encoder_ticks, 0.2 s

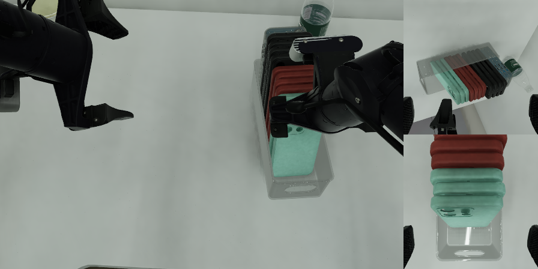R joints 26 94 -70 -9 51 22, 356 -163 174, 37 5 -93, 14 -99 0, 99. L joints -24 85 -80 -18 56 -112, 333 100 284, 38 -48 -79, 92 16 35, 99. Camera 20 -28 691, 50 4 -86, 8 -100 0
2340,3118,1252,1950,2631,2295,99,1774,3012,1134,1839,2690,776,99

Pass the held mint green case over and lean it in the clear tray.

2368,3045,1275,1950,2686,2317,99,1774,3012,1134,1839,2690,776,100
